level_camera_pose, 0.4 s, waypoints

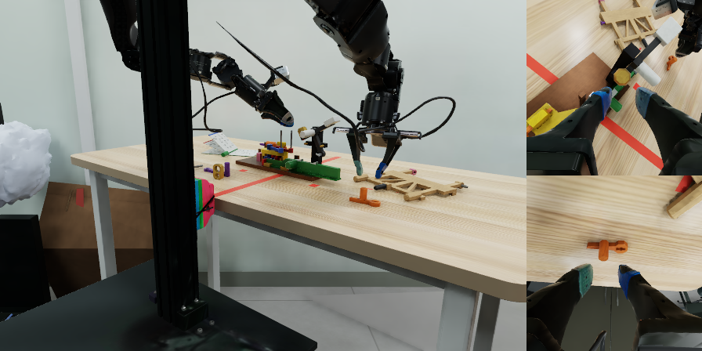R 206 175 696, -18 93 -32, 88 0 -48, 27. L 67 99 904, 78 58 -25, -7 -31 -95, 28. Camera 230, 0 25 97, 100 0 0
R551544424482593468588500452027 L517525476578558475493469405028

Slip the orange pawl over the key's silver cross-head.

R551544426493591460588487455027 L517525476578558475492469405027
